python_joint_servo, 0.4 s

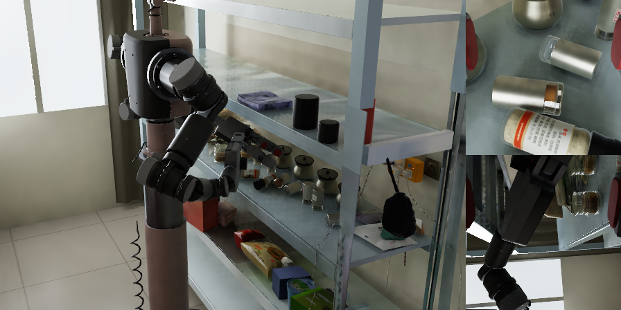R joints -140 63 -133 118 -32 20 -77, 278 -53 195, 51 85 -9, -9 -5 -99, 106. L joints -82 -81 158 -106 38 38 -38, 468 0 119, 64 -63 -45, -72 -70 -4, 106. Torso joints 233. Base. Camera -512 -1762 869, 38 86 -34, 91 -41 0
right.servo_j([-2.447, 1.093, -2.313, 2.061, -0.561, 0.342, -1.339])
right.gripper.move(0.106)
left.servo_j([-1.435, -1.414, 2.755, -1.845, 0.665, 0.666, -0.670])
left.gripper.move(0.106)
torso.move(0.233)
base.move(0.000, 0.000, 0.000)

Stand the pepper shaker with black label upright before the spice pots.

base.move(0.000, 0.013, 0.000)
